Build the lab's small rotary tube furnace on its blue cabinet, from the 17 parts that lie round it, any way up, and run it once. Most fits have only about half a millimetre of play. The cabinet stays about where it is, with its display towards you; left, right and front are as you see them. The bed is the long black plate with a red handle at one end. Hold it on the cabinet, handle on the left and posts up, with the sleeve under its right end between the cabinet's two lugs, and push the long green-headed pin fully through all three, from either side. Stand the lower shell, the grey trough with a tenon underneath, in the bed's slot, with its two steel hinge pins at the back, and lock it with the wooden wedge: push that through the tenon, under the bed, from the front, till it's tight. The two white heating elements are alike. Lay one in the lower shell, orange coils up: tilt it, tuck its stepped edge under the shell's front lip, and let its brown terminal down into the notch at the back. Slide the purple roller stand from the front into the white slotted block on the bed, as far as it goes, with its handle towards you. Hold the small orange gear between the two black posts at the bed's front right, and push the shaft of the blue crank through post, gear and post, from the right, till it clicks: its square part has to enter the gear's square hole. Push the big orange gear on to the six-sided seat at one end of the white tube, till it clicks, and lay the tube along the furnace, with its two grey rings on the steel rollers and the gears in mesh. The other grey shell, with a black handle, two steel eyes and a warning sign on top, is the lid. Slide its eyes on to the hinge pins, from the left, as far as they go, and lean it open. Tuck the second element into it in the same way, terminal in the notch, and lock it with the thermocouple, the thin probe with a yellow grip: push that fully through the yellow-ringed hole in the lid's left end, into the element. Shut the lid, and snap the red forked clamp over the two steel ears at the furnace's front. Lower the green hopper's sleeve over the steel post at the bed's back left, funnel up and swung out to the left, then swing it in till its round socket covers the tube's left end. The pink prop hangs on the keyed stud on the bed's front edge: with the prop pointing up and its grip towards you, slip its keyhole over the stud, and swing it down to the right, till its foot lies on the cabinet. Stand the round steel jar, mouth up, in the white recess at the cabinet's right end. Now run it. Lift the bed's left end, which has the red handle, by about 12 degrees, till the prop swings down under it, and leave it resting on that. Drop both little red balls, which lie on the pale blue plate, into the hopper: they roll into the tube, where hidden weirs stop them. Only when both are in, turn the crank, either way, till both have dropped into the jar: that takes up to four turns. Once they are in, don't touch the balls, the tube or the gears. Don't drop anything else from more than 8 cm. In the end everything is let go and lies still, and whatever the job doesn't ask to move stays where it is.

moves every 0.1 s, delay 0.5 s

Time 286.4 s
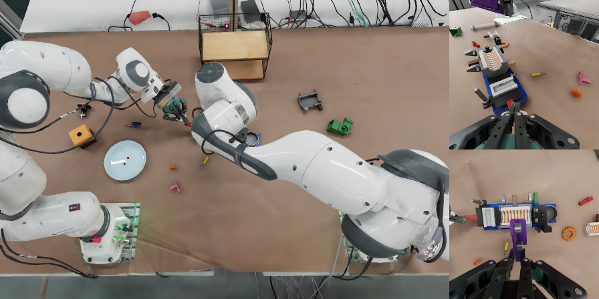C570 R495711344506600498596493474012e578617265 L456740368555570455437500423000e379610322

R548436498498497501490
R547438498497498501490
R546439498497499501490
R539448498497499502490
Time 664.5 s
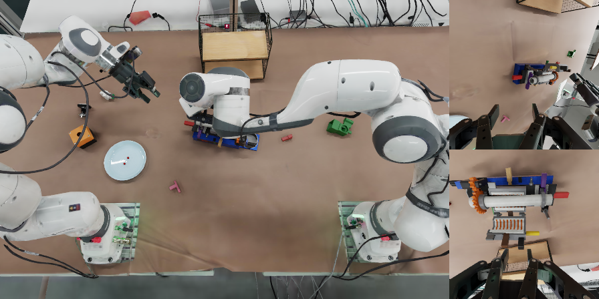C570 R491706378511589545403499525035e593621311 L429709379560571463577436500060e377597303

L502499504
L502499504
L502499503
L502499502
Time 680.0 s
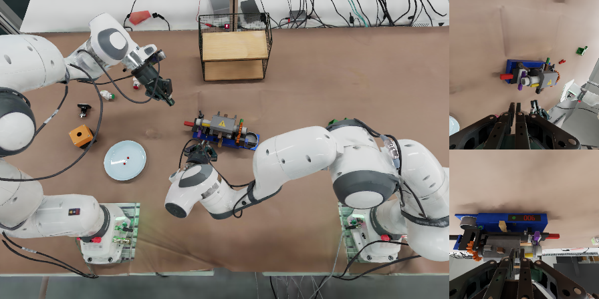C570 R477730341515557581402500518005e571635291 L448710374549576458584446502002e383598304

R479523507503493501500 L536501494499501508500
R483516513503494501500 L538503495499501509500
R484511517503493501500 L543505494499500511500
R487509515502494501500 L537504496499500508500
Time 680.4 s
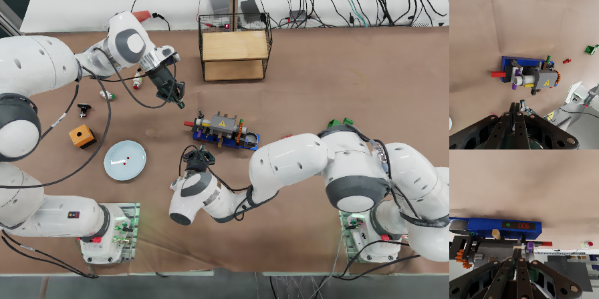C570 R473737340509554584400501509000e568640290 L459709370541581457590455501000e387598303

R490507513501496501500 L539507495499500509500
R493506512500497501500 L538510495499501509500
R493506511500497501500 L538511496498501510500
R494506510499497501500 L535510496498501508500
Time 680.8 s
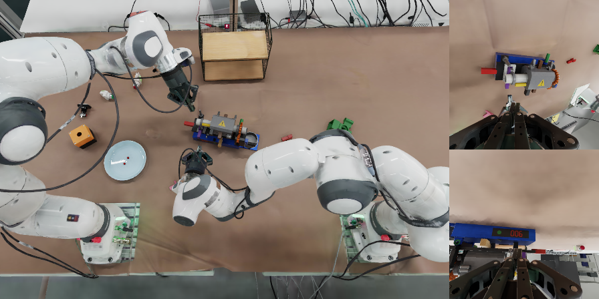C570 R469744342504551586400502503000e566645289 L469708366532584456593465501000e391599304

R494506508499497501500 L526514498498500507500
R494506505 L517516499498500506500
R494506503 L510516500498500506500
R494506501 L507514500498501505500
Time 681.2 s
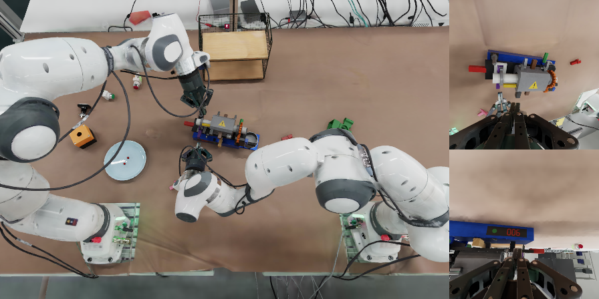C570 R469744346502549587400502501000e566645290 L480710363524587456597474500000e395602307

R494506501 L506510501499501504500
R496506501 L504508501499501503500
R498505502 L502508501
R499503501 L501508501
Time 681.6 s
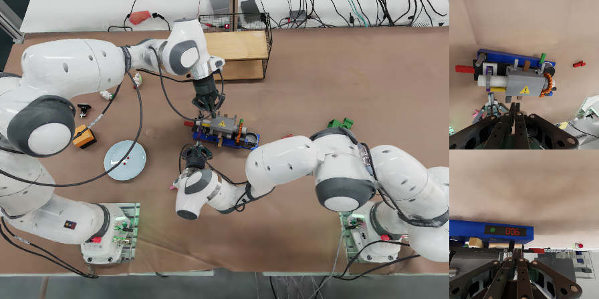C570 R469744347501548588400501500000e566645291 L488715362518588456598481500000e400606311

L501509501
R499499499 L501510502
R499499498 L502508502
R499499499 L502505503
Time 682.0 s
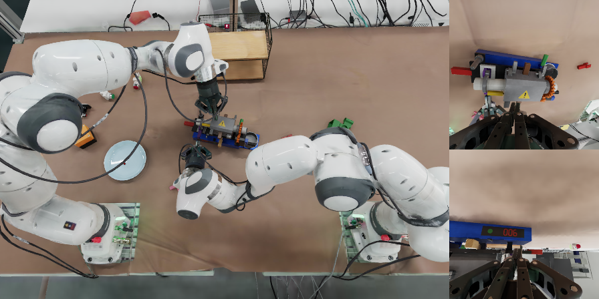C570 R467745348499549587400501498000e566646291 L489718361515588455599483500000e402609314

L502503503
L502502503
L502501503
L502502502
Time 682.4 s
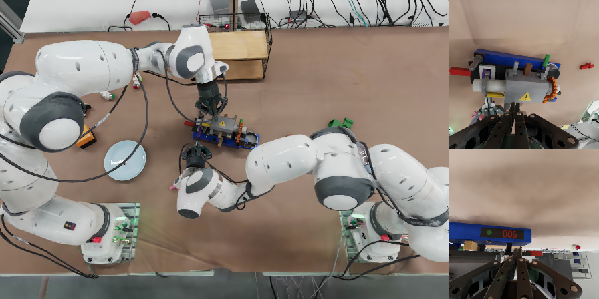C570 R467746348499549587400501498000e566646292 L489720361515588454599484500000e402609315

L502501502
hold
hold
hold
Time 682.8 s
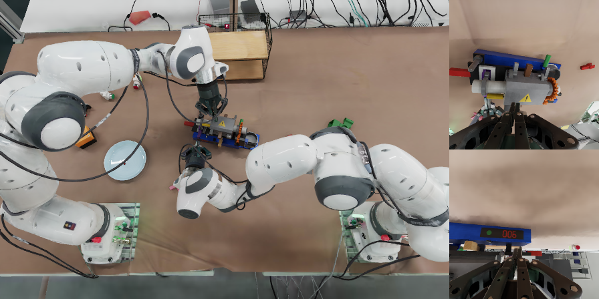C570 R467746348498549587400501498000e566646292 L489721361515588454599484500000e403610315

hold
L498499499
L498499498
L498499498
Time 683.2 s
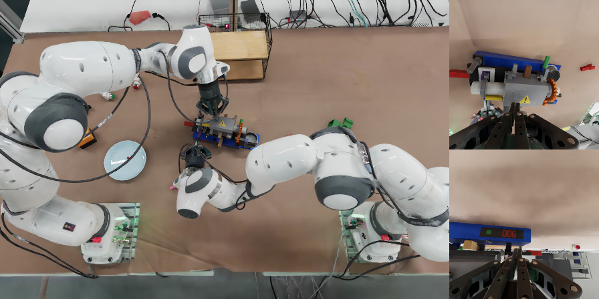C570 R467746348498549587400501498000e566646292 L490722362514588455599484500000e404610315

L498501498
L498503499
L499506499
L499508499
L499508500
L499507500
L500506501
L501505501
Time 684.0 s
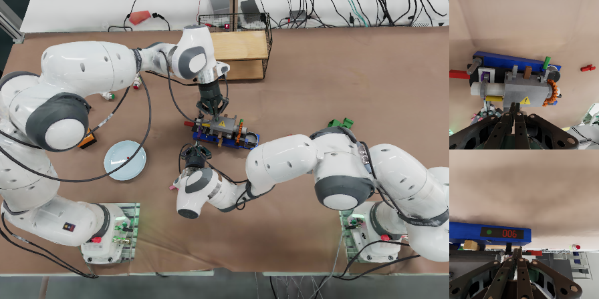C570 R467746348499549587400501498000e566646292 L489722362514588455599485500000e404611315

R500500501 L501505501
R501500503 L501505502
R501500505 L501506502
R502500508 L501506502
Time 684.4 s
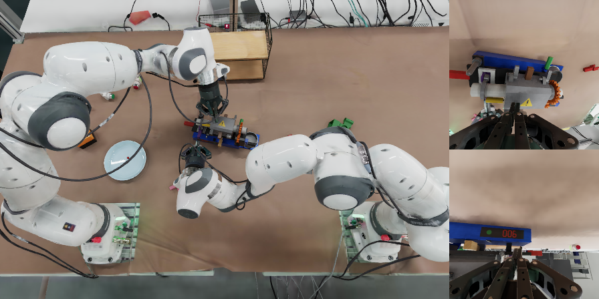C570 R467746348499549587400501498000e566646292 L489724362513588454599485500000e404611316

R502500509 L502507502
R502500510 L502507502
R502500509 L502506502
R501500507 L502505502
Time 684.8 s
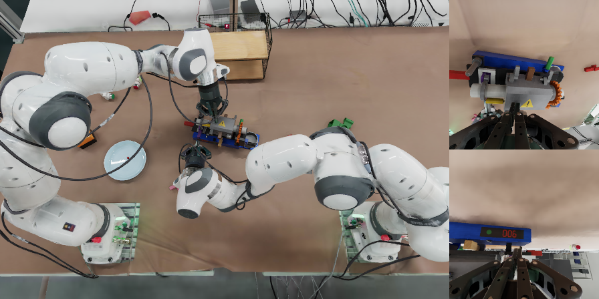C570 R467746348499549587400501498000e566646292 L489725361513588454599486500000e404612316

R500500506 L502505502
R500500506 L502505502
R500500506 L502505502
R500501506 L502505502
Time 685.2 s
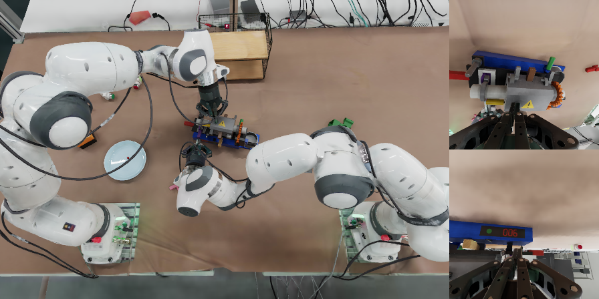C570 R468746350500549587400501499000e567646293 L489725361513588453599486500000e404612317

R500501507 L501505501
R501501508 L501505501
R501501508 L501505501
R501501508 L500505500
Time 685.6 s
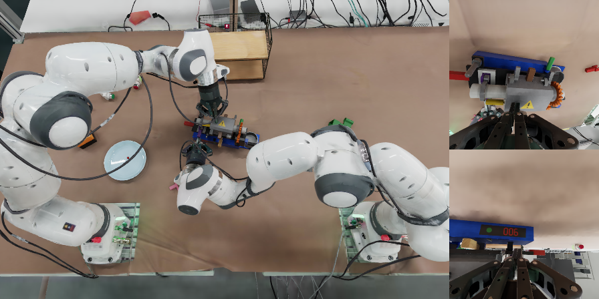C570 R468745351500549587400501499000e567646293 L489725361513588454599486500000e404612317

R501501508 L500505500
R501501508 L500505500
R501500507 L500505500
R501500507 L499505499
R502499506 L499505499
R502498505 L499505498
R503498505 L499505498
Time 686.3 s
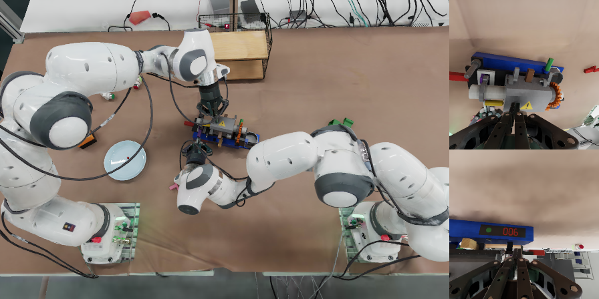C570 R468746351500549587400501499000e567646293 L489725362513588454599485500000e404612317

R503498505 L499505498
R503498505 L499505498
R503498505 L499505498
R503498505 L499505498
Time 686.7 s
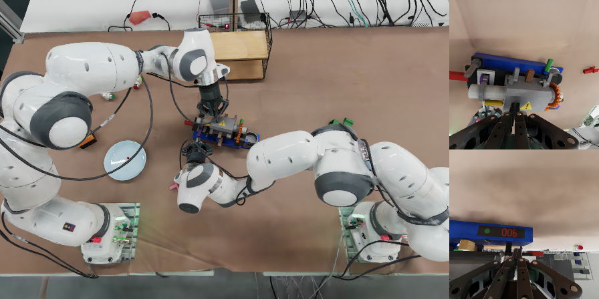C570 R468746352499550587400501498000e567646294 L489725362514588455599485500000e404612317

R503498505 L499505498
R503497505 L499505498
R500496495 L499505498
R498494485 L499505498
R507490474499503501500 L499505498
R516486462497507503500 L499505498
R519485460496508503500 L499505498
R532483457494512505500 L499505498
R542481458492514506500 L499505498
R549481459491516507500 L499505498
R555481461489518507500 L499505498
R559482463488520508500 L499505498
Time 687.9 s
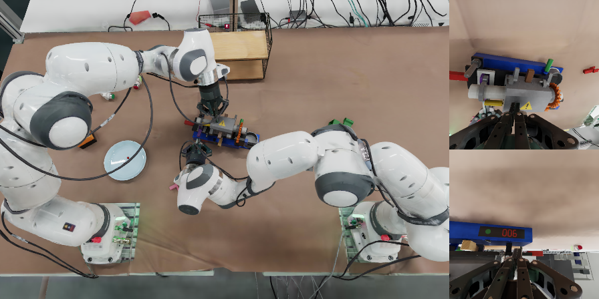C570 R468746350499550586400500499000e567645293 L489725362514588455599485500000e404612317

R550485469490517507500 L499505498
R552486470490518507500 L499505498
R554488468489519507500 L499505498
R547490470490516506500 L499505498
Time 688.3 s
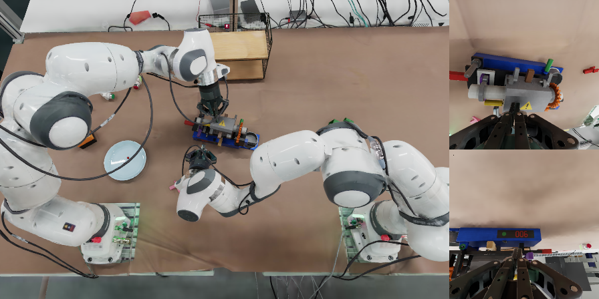C570 R475743341505556583401495510000e570639293 L489725362514588455599485500000e404612317

R549489470489517508540 L499505498
R552489471488519509540 L499505498
R546490473490516507540 L499505498
R549490476490517507536 L499505498
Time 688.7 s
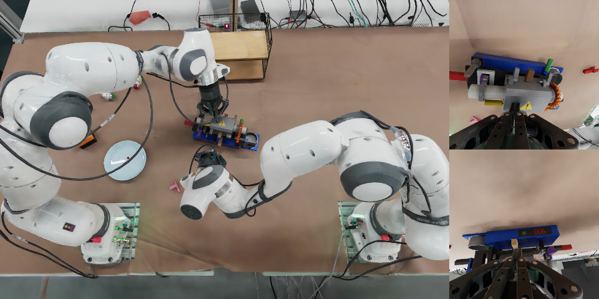C570 R487740337514565575404490527000e575630295 L489725362514588455599485500000e404612317

R553492476489519508523 L499505498
R545493477490516507510 L499505498
R548493480490517507500 L499505498
R552493480490519508500e537464488 L499505498
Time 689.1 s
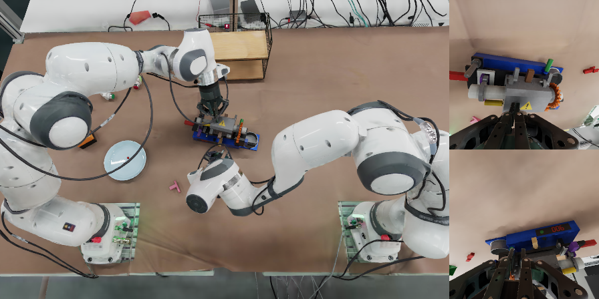C570 R498739333520573565410487542020e582623297 L489725362514588455599485500000e404612317

R547493479491517507500e533468486 L499505498
R551492481491517507500 L499505498
R554491482491518507500 L499505498
R551492482492517506500 L499505498
